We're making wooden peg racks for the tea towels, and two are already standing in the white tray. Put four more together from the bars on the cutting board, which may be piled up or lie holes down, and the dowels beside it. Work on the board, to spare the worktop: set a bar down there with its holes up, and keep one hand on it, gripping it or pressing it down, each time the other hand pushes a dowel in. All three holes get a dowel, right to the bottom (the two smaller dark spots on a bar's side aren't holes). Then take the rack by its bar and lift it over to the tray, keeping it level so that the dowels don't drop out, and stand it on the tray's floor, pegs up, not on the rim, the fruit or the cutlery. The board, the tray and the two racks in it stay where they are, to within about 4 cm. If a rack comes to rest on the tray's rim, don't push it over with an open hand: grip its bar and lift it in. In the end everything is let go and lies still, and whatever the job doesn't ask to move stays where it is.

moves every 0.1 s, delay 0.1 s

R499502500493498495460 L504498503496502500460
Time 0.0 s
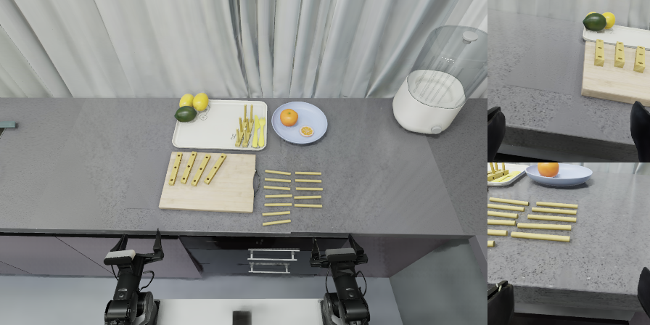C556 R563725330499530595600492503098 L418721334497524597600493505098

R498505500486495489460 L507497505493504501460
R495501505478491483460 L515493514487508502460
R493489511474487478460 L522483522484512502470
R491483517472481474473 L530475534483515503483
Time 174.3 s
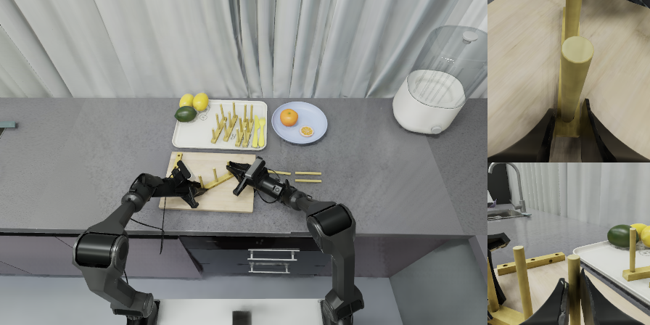C556 R483715391416501554554500584012 L460729376559572536552500414018

R500498499500499500519 L501502498
R499488498503498503500 L501502498
R502482493504497503500 L501502498
R506479489504497503500 L501502498
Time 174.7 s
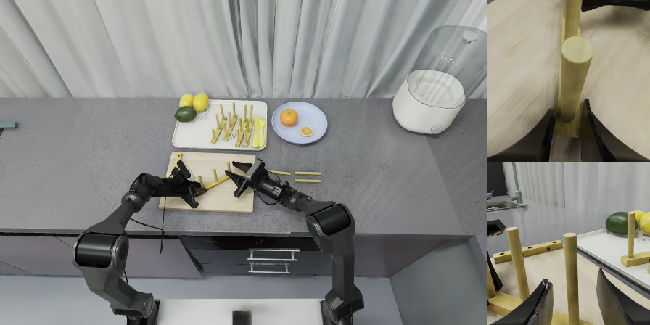C556 R483719391416506555555502584034 L460729376559572536552500414018

R518478489504500499500 L501502498
R528477492505504496500 L501502498
R536485501507512485489 L501501498
R539493508509518475489 L501500497499501501490
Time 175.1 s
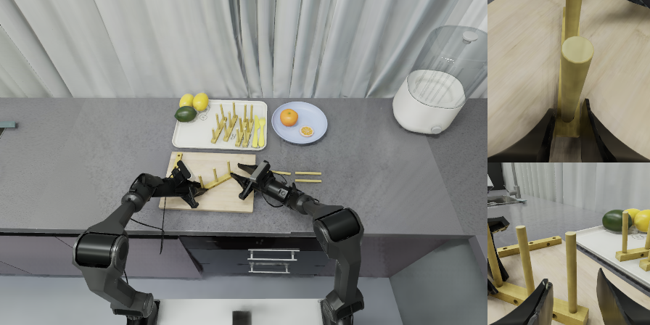C556 R490716388419510557557498582032 L460729376559572536552501414018

R537498509510520465495 L501498497
R536500508508519461500 L501495497
R532501504504515458500 L501493497
R530503502500512457500 L501490498
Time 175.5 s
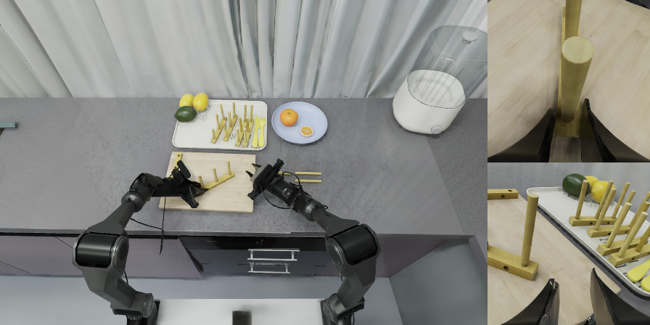C556 R505719389446539574565464567024 L460729375560572535552498415018

R528502501494507457500 L501488499
R527502500489504458500 L501486500
R524504497482498460500 L500484501
R523505497477495463500 L500482502503501500490
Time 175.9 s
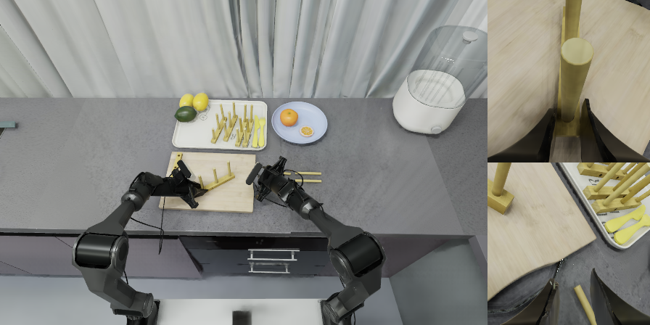C556 R514721388476569569548447570024 L460728374559574533551497414018

R520508500473491467500 L500480504504500500490
R520510501470488471500 L500479506505500500490
R520509508472487478500 L500479507506499499490
R521508513474488483500 L500479508506499499490
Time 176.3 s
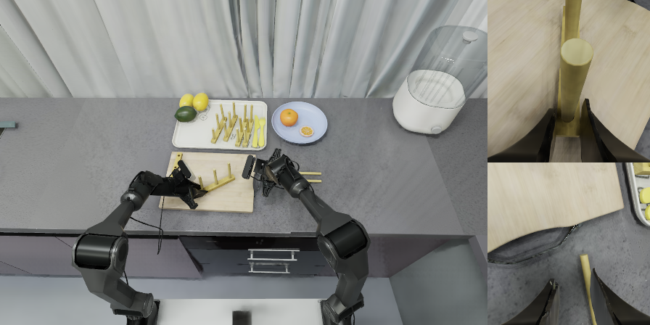C556 R518724388494591540525462589024 L460728373559575530549496413018

R518504518484492489500 L500480509506499499490
R516501519491495493500 L500480509506498499490
R512498513496498496500 L500480510507498499490
R511496506499499497500 L500480510507498499490
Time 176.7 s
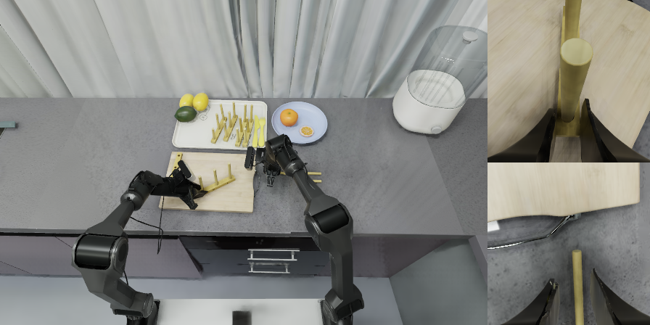C556 R520726395497596526517475595024 L460727373559575530549496413018

R509495500499499497500 L500482509506498499490
R509494499500499497500 L500487507504498499490
R509494499500500497500 L499493505502498499490
R509494499500500496500 L499497504
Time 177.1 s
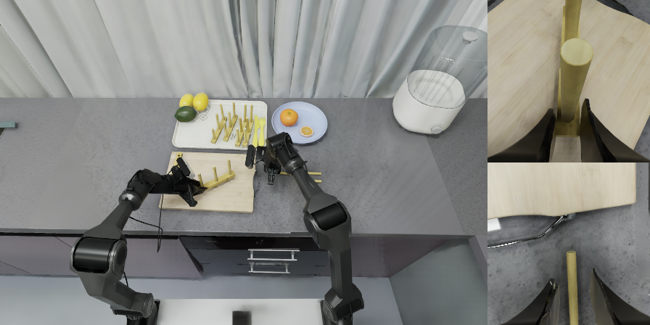C556 R521727395497597526516475595024 L460723374560573533549500413018

R508494499500500497500 L499499503
R507495500 L499499502
R505497501
R503497501
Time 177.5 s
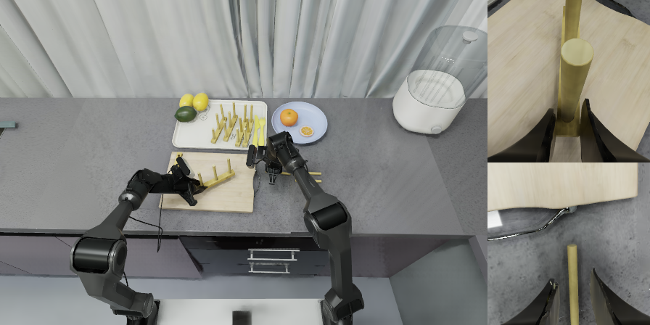C556 R522726395498597525516476596024 L460723375559573534550500413018

R501497501
hold
hold
hold
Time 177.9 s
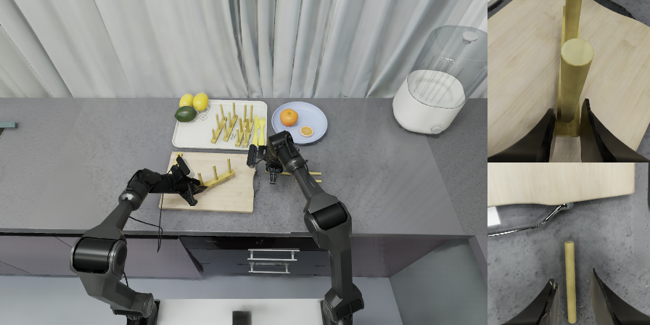C556 R522725395499597525516475596024 L460723375560573534550500413018

hold
L500498500
L499497499499501500490
L496492503499499500490
L493487506500498501490
L486486513500493501490
L481486519501489502490
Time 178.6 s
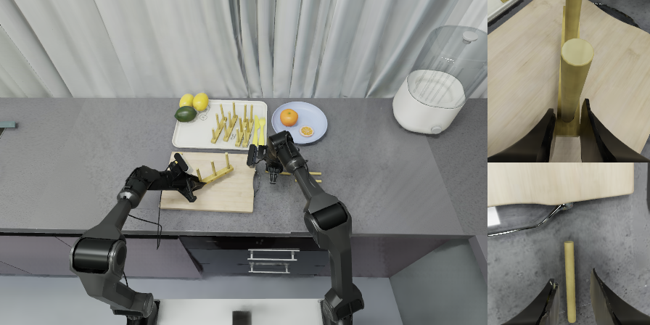C556 R522725395499597525516475596024 L459719378558572538554500416018

L476488523502485502490
L472490526502482502490
L470493528503480502490
L469494529503480503490
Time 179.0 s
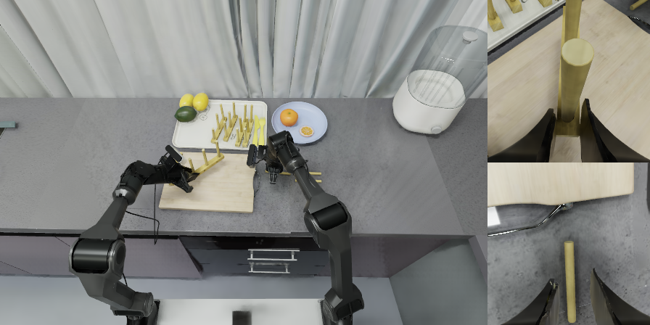C556 R522725395499597525516475596024 L453716384552572546566500425018

L470495530504480503490
L470496531504479503490
L472496535504480504490
L473495539504480504490
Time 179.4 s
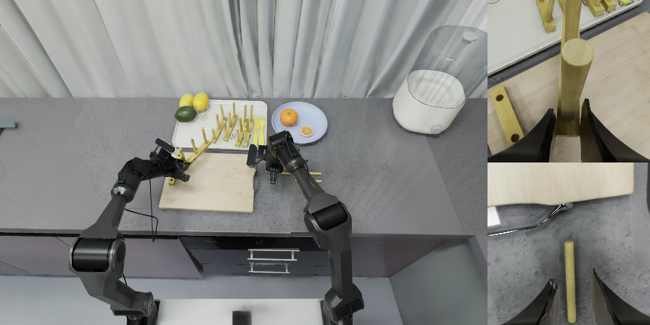C556 R522725395499597525516475596024 L445713393540571558581502441018

L479492543506483504490
L486490546507485503490
L495488548507490503490
L501486549508492504490
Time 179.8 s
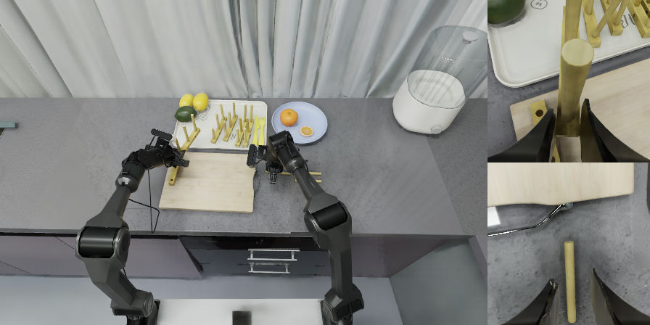C556 R522725395499597525516475596024 L441713405529571564590502457018

L507485549508495504490
L511483549508497504490
L513481550509499504490
L515480549509500504490
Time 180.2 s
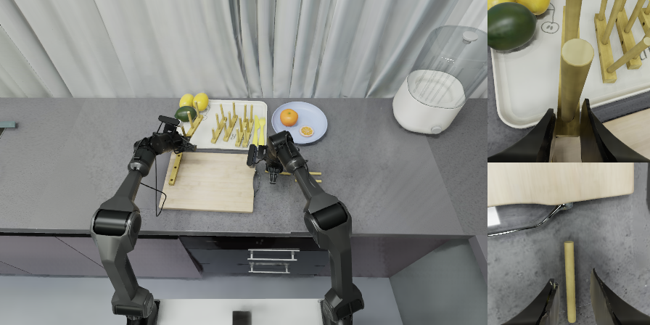C556 R522725395499597525516475596024 L445713420526570566592502462018

L514479547510500504490
L513478545512500503490
L510480537512500503490
L508482531512500503490
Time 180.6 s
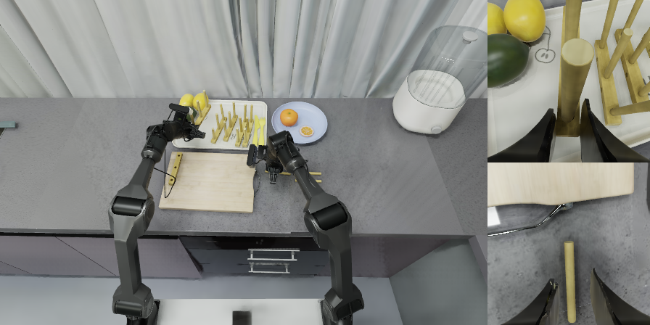C556 R522725395499597525516475596024 L451714434527569567592502461018

L504485522511500503490
L501486515510499504490
L499482510510499504490
L498475509511499503490
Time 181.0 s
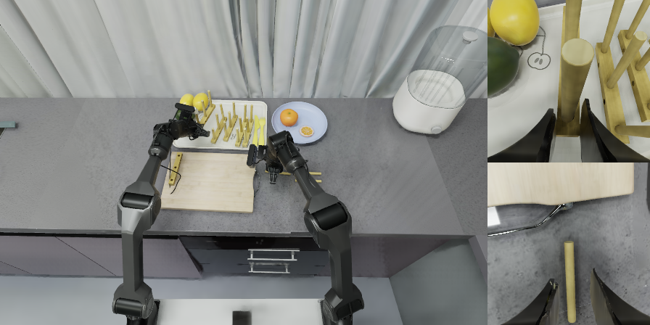C556 R522725395499597525516475596024 L454720438527570566592501461018

L498477508509500503490
L499483506507500503490
L500488504505500502490
L500490502504500501490
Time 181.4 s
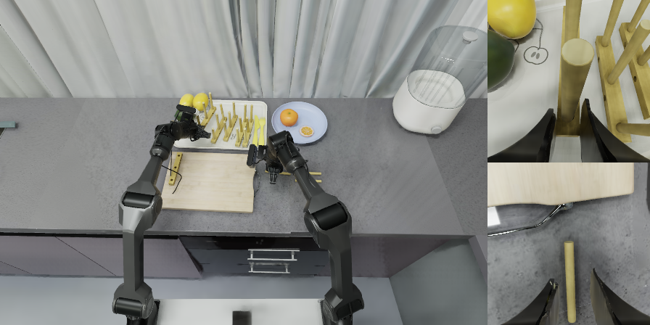C556 R523725395499597525516475596024 L454724438527572564592500460018

L500484503505500502490
L499479504507500502490
L498475506509500502490
L498472507510500503490
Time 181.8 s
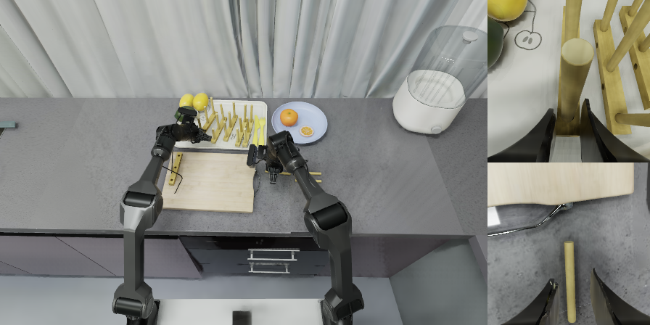C556 R523725395499597525516475596024 L455726437529574561591498460018

L497472507510499503490
L497472507510499503490
L497474507509499503490
L498479505507500502490
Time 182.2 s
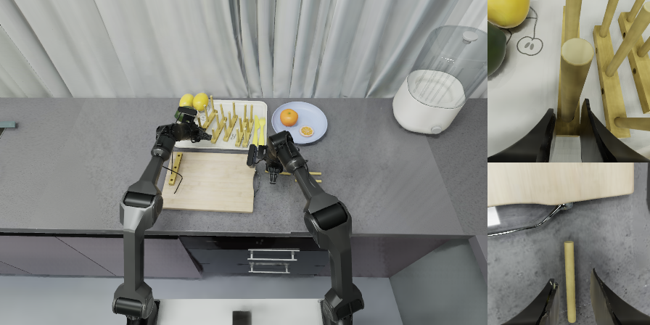C556 R523725395499597525516475596024 L455723438528572564592501460018

L498488503504500501490
L499494502
L499497502
L499498501
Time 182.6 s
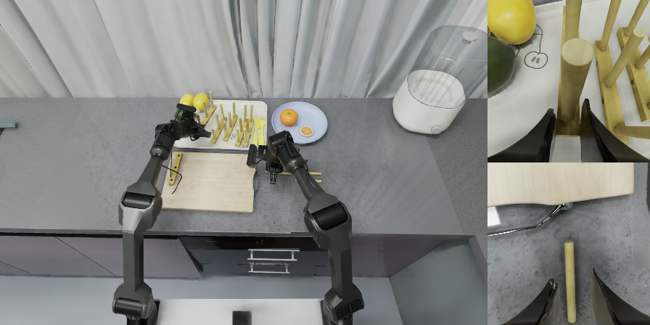C556 R523725395499597525516475596024 L455720439527570566592502460018

hold
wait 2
L501504501
L502508501
L503518499499500499490
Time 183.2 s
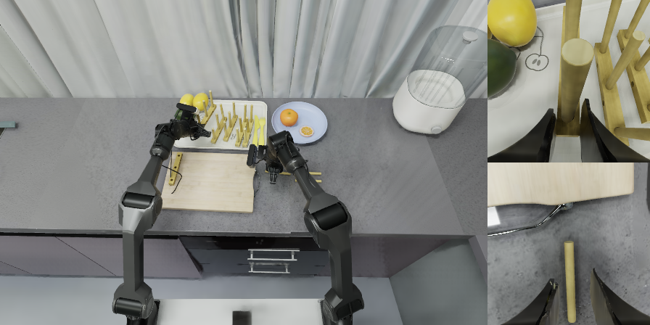C556 R523725395499597525516475596024 L455720439527569567592503460018

L504530497496501499490
L505535495495501499490
L505533494495501499490
L504530495495500499490
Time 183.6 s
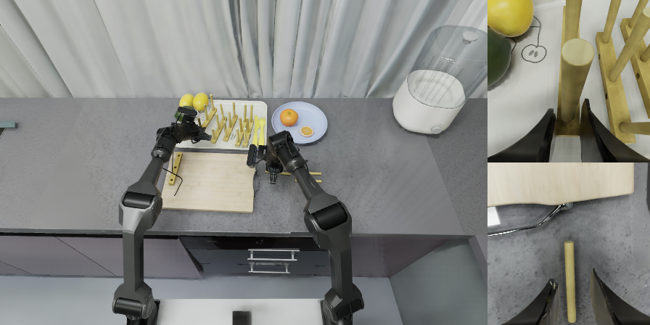C556 R523725395499597525516475596024 L455725438527570566591503460018

L502526496495500499490
L502519498496500499490
L501513499497500499490
L501510499497500499490
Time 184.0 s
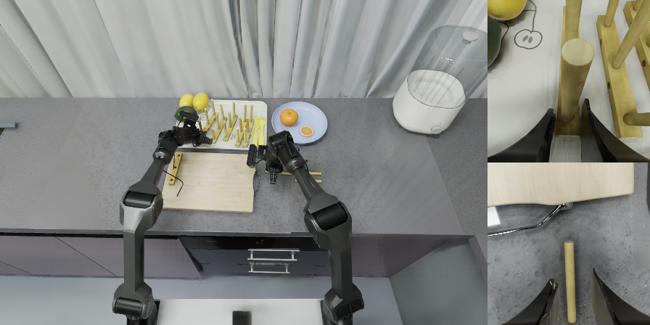C556 R523725395499597525516475596024 L455730438527571564591502459018

L501507499
L501506499
L501507498
L501509497497500499514
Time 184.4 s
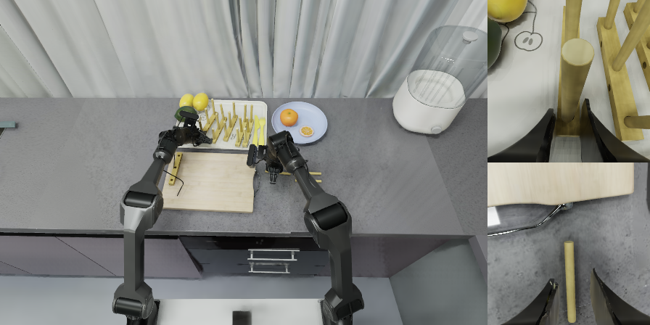C556 R523725395499597525516475596024 L455730438527571565591502459018

L501510497496500499511
L500508496496500499508
L500506494495500499500
L499498492496500499500
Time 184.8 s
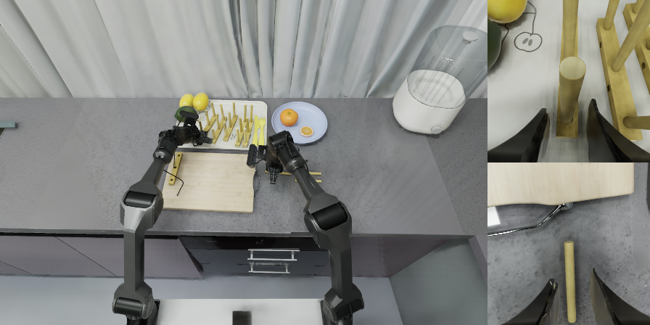C556 R523725395499597525516475596024 L455730438527572564591502459028

L498489490497500499500
L495477486
L493469481499500499500
L487468474501499499500
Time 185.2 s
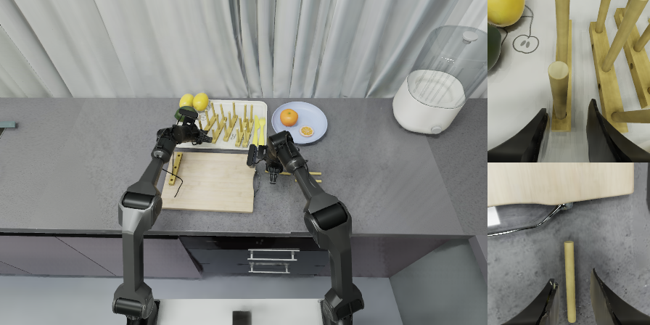C556 R523725395499597525516475596024 L455724436529572564591501458028

L482471469501497499500
L478479463502494498507
L476485460503491497507
L475495454504489497500
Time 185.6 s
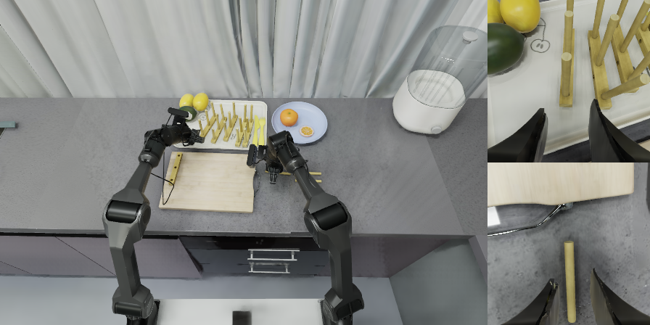C556 R523725395499597525516475596024 L450712425527569567592502462033

L475503451503487497500
L474511447503487496500
L473518445504486496500
L472528442503487498500
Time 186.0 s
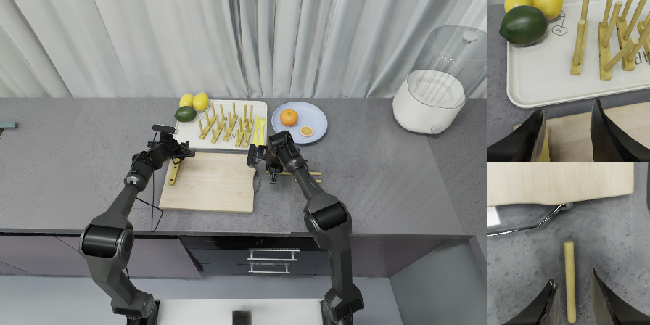C556 R523725395499597525516475596024 L441708404519563576597501475034

L473536440501488498500
L479539449497491499500
L484540458494494500500
L490532477494496501500
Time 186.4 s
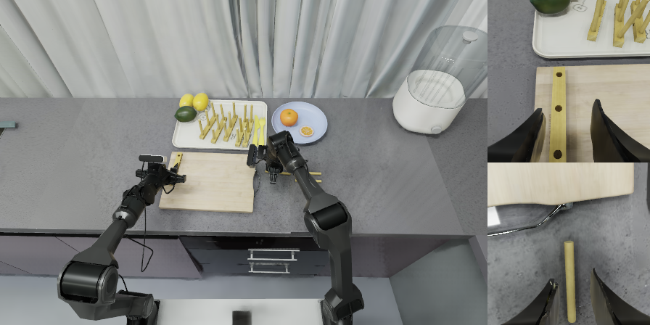C556 R523725395499597525516475596024 L434714385512560579599500485034

L494526491495498501500
L496522499495498501500
L497521501495499502500
L497522501495499501500
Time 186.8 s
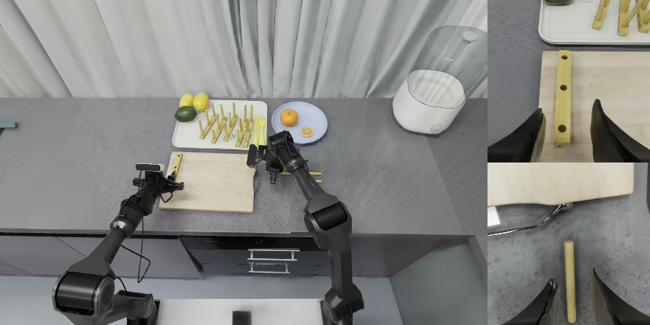C556 R523725395499597525516475596024 L433715383511560579599499487034

L497522501495500502500
L497520501495500501500
L498515501496500501500
L499508500
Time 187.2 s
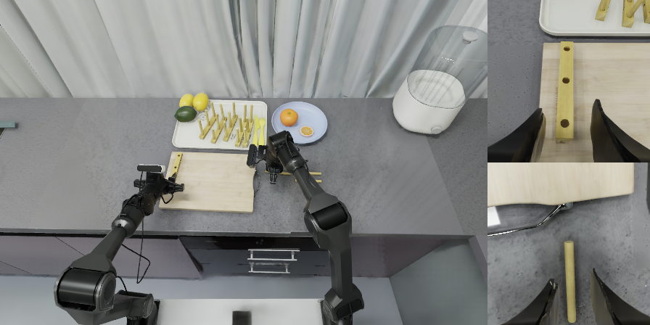C556 R523725395499597525516475596024 L432719383510562578599500487034

L500503500
hold
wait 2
R501506500498500499500 L500506501498500500500
R501513500496500498500 L500512502497500500500
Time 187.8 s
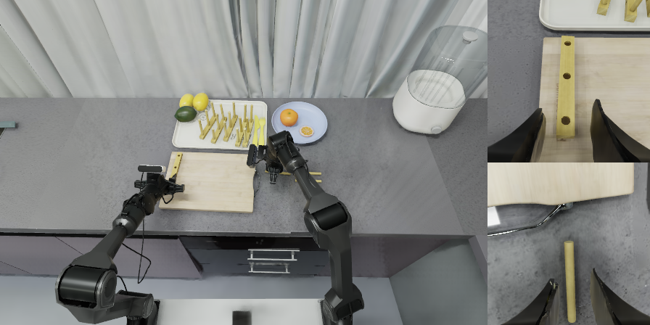C556 R523725395499597525516475596024 L432720383510563577599500487034

R501522502494500498500 L501520503494500500500
R501532504492500497500 L501524504493500501500
R501531504493500497500 L501519504494500501500
R502526503494500497500 L501512504496500500500
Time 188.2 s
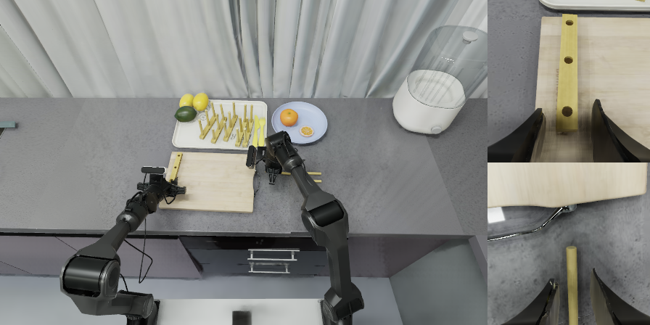C556 R522732396501598520515480597024 L432729383509570571599499488034

R502517502496500498500 L501505503
R502510501497500499500 L501505501
R503507500 L501505499
R503507499 L501505498
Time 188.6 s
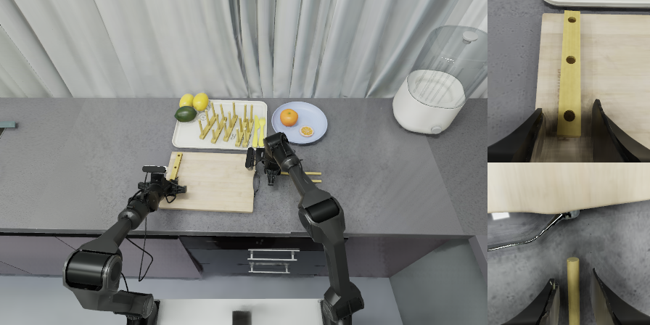C556 R522734397502598518515481597024 L432729385509569572599500488034

R503506499498500499477 L501504497497501500465
R503505499498500499477 L502503497498501500465
R503504499498500500491 L502503497498501500480
R503503498499500500493 L502502497498501500483
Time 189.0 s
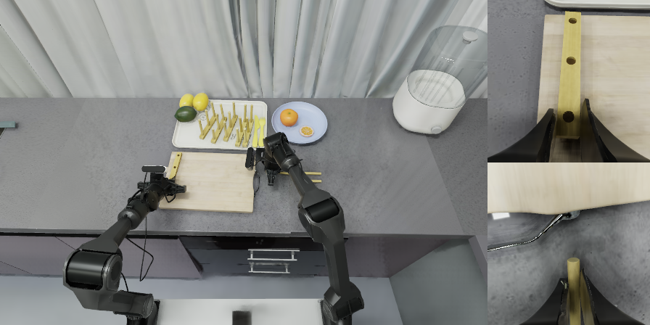C556 R522734397502598518515482597008 L431729385508569572599500489018

R503500499500500500493 L502502497498501500483
R502497499501500501493 L502502497498501500483
R500483503507503503493 L502501496
R498469506513506506493 L503501496
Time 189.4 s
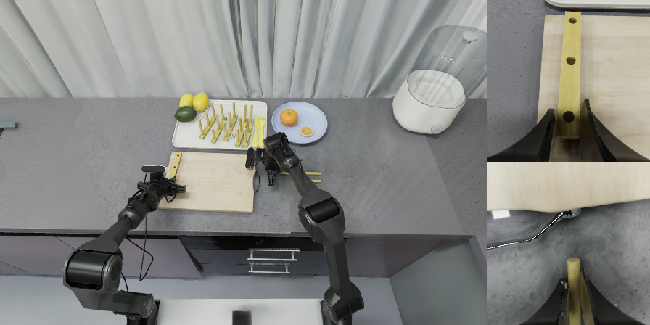C556 R522734396502598519515481597008 L431729385508569572599500489018

R485454510524513513493 L502495496500501500490
R474445511532518519493 L502490495502501500490
R460444503534519528493 L503484493503502500490
R450444495534516534493 L503477493505502500490
